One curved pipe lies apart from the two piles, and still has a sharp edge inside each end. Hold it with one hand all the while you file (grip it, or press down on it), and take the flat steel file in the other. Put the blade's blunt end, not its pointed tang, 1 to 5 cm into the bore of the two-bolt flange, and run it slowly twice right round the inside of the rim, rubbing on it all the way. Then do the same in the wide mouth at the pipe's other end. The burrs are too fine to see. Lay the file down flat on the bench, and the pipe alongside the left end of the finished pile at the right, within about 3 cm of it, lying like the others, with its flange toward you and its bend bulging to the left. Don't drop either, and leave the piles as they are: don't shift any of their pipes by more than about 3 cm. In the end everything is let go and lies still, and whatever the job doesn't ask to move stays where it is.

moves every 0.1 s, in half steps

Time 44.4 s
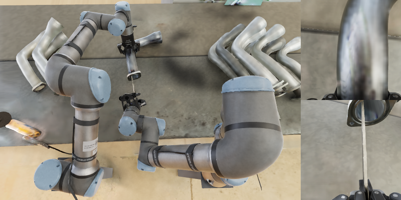C566 R483720353505571570596477516006 L470720430506597476599498516058

R532510445
R531508428 L508504498504510501490
R532504417 L513508496507520502490
R545482432498496499494 L525512493509538502490
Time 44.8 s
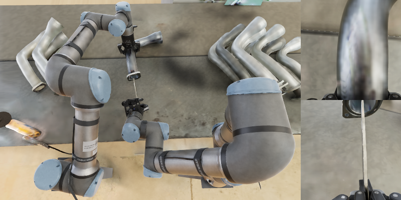C566 R486721345505571570596476516006 L471720430505597478599498513058

R557462452498494499494 L537512491511552501490
R585436483495490497494 L545512491511564501490
R609418507494486495494 L552512493510570499490
R640418529492480494494 L557510494508576500490
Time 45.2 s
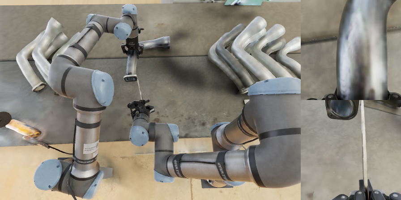C566 R495714342503572569595476520006 L476721430500598482599498489058

R666426545492478494494 L560512497508578500490
R687448553490474495494 L564514498508578500490
R697468558490472495494 L568516498508580498490
R706484560490470495494 L573516499508580498490
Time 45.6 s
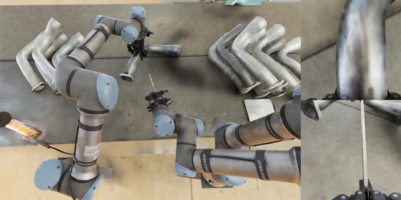C566 R516706348498575566592475531006 L483722429495599486590499457058

R708494561490470495494 L577516498507580496490
R711498562489470493494 L577520500502576491490
R711500562489470493494 L575524501496572487490
R710502561489470493494 L563534500494560481490
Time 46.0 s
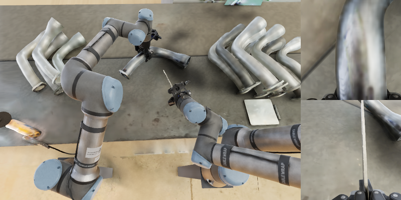C566 R541706356493578562587475543006 L492724430494599490572497431058

R712502560490470495494 L552540499495548476490
R712502560490468495494 L535540498498532478490
R712500560490468495494 L524536497498522480490
R706500560490470495494 L511530497498512486490
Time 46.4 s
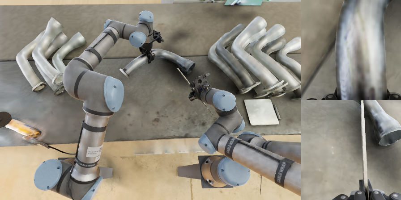C566 R567706364487582556580475554006 L497728430502599489560490421058

R699498560491470497494 L505520496500506492490
R679498553493474496494 L503512497
R658500547493476498494 L501506498
R622500537495482497494
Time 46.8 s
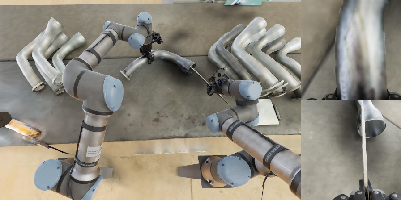C566 R589706370483584552573476564006 L498730429504599489558489419058

R592502527496486499494
R559502516498492499494
R534502509
R518502505
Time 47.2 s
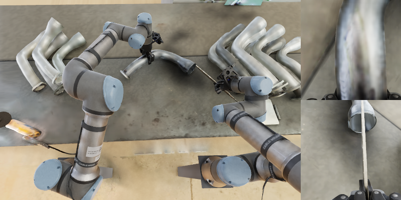C566 R597706373481585550570476567006 L498730429504599489558488419058

R509502502
R504502501
hold
hold
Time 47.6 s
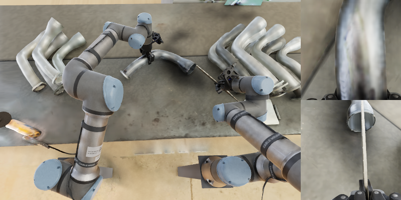C566 R598706373481585550570476567006 L498730429504599489558488419058

hold
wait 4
R501510502
R503520503
R511548507497500497494
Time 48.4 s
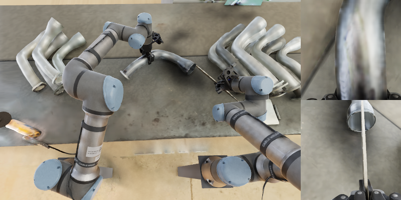C566 R598707373481585550570476567006 L498730429504599489558488419058

R517574509494502495494
R518598518494502493494
R518612524492504494494
R504602534494504493494
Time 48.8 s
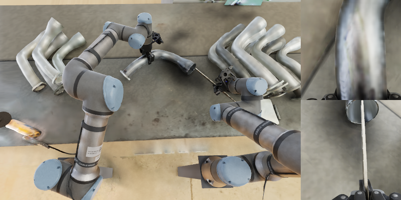C566 R600715375483586548570476567006 L498730429504599489558488419058

R490588543494502495494
R475562549
R464542555
R459520544
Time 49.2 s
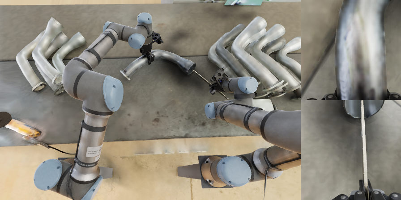C566 R598726381485588546570476568006 L498730429504599489558488419058

R458506533
R458490519
R461480508
R463472501
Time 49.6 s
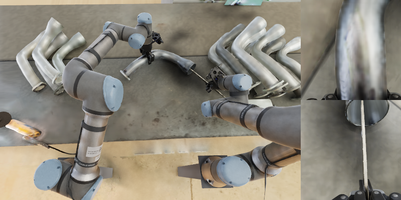C566 R593726384485588546570477568006 L498730429504599489558488419058

R466466498
R470462497
R472458496
R480456502
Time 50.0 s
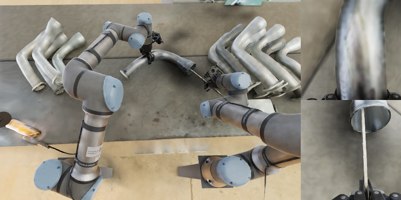C566 R589722383485588546570476568006 L498730429504599489558488419058

R488454508
R500458515499502502494
R511460522
R520466525495502506494
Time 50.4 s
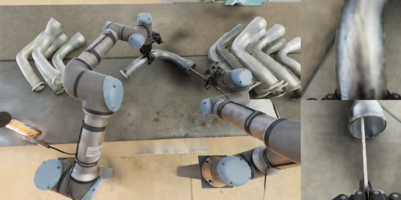C566 R589717385485588545570477567006 L498730429504599489558488419058

R528472529495502506494
R530480531495502506494
R534488531495502506494
R534498531495502506494
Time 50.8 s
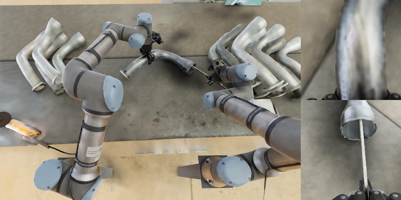C566 R592714388483588544571480567006 L498730429504599489558488419058

R536504531495502506494
R536512529495502506494
R535518527495500506494
R534526523495500506494
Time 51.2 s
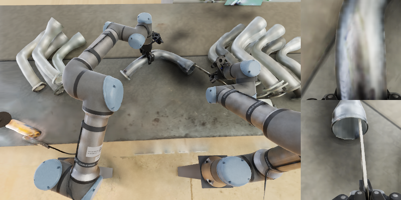C566 R596715392482589542572483567006 L498730429504599489558488419058

R533532521495500506494
R530540518493502506494
R527546515495502506494
R519550507495502506495
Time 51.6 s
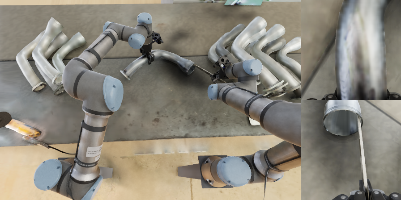C566 R600720394479589540573486567006 L498730429504599489558488419058

R513554500495502506494
R503556491495502506494
R497556484495502506494
R491554478493502506494
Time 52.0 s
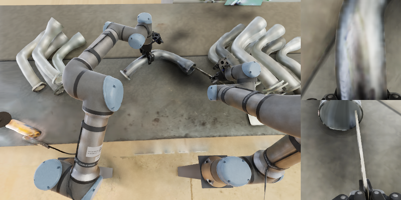C566 R601726394478589539573489567006 L498730429504599489558488419058

R486552475493502506494
R481546472493502506494
R478544469493502506494
R471536467495502506494
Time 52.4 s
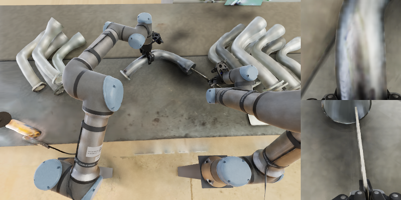C566 R599732391476590537574493567006 L498730429504599489558488419058

R469532465495502506494
R466524464495502506494
R464518463495502506494
R462510463493500506494
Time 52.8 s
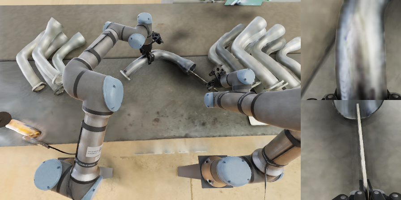C566 R595735387474590535575496567006 L498730429504599489558488419058

R462502463493500506494
R461492468494500508494
R461486468496502507494
R464480471495502506494
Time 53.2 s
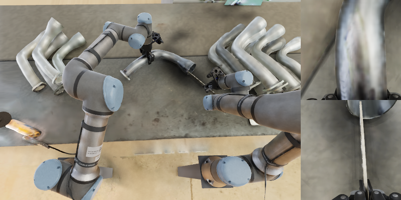C566 R590734383471590533575499567006 L498730429504599489558488419058

R465474473495502506494
R468466476493502506494
R469460480493502506494
R473454485493502506494
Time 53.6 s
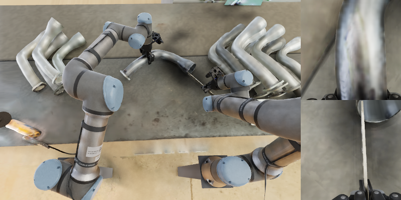C566 R587731380470590532575502566006 L498730429504599489558488419058

R476450488493502506494
R485446498495502506494
R493442506495502506494
R502444514495502506494
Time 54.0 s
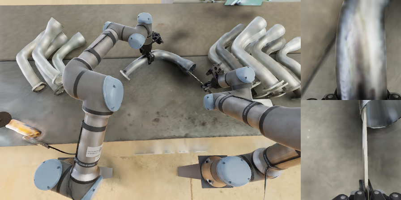C566 R585725379468590529575505565006 L498730429504599489558488419058

R508444521496502507494
R516448525496502507494
R521452527496500507494
R526458530495500506494
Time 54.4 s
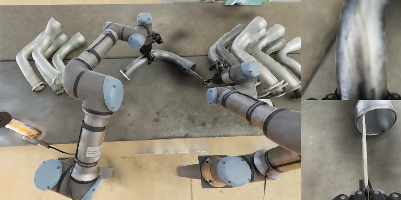C566 R586720382466590528576509565006 L498730429504599489558488419058

R528462531495500506494
R531470533495500506494
R533476534495502506494
R535486533495502506494
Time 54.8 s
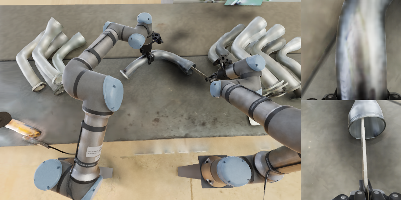C566 R590715386463589526576512564006 L498730429504599489558488419058

R537492533495502506494
R537500533495502506494
R536508531495502506494
R535516527495502506494
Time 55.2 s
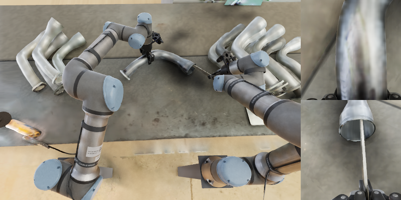C566 R594715390462589525576515564006 L498730429504599489558488419058

R535522525495500506494
R532528522493500506494
R530534518493500506494
R525536513495502506494
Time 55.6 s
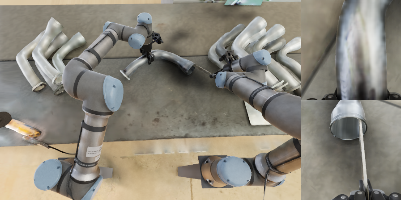C566 R598718393459588523575518563006 L498730429504599489558488419058

R522536510495502506494
R515526508
R510518505
R505510503
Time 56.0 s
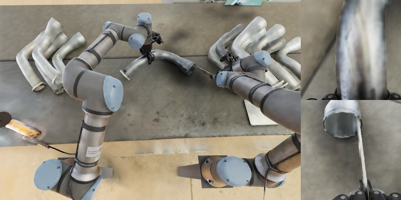C566 R600721394458588522576521562006 L498730429504599489558488419058

R502504501
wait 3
R502516501
R504530501499500502494
R503546495497500503494
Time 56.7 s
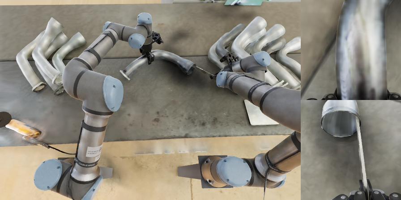C566 R600723394458588522575521562006 L498730429504599489558488419058

R497556489495500506494
R490560480495500506494
R484558475493502506494
R476554470493502506494
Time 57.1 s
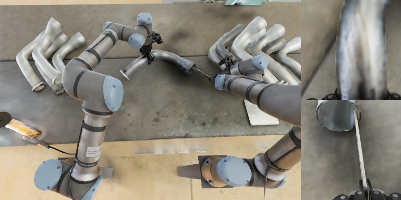C566 R599729392456587521575524562006 L498730429504599489558488419058

R471550467493502506494
R466542464493502506494
R464534463493502506494
R461526461493502506494
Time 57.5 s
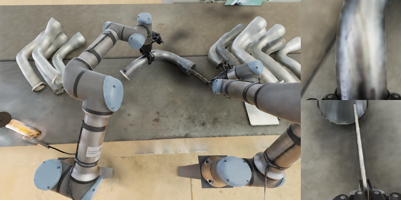C566 R596734389454587519575526561006 L498730429504599489558488419058

R461518461493502506494
R459512460493500506494
R459506462493500506494
R460496464495500506494
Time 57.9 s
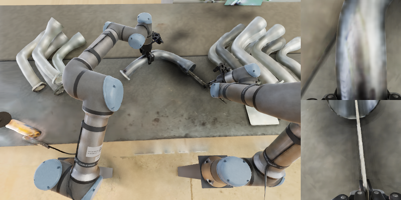C566 R591736384452586517574530560006 L498730429504599489558488419058

R461488466495502506494
R462480470495502506494
R462474472495502506494
R466468477493502506494
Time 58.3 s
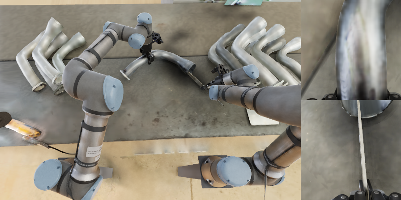C566 R588735381450585516574532559006 L498730429504599489558488419058

R469464480493502506494
R472458483493502504494
R475454487493502504494
R481450491493500506494
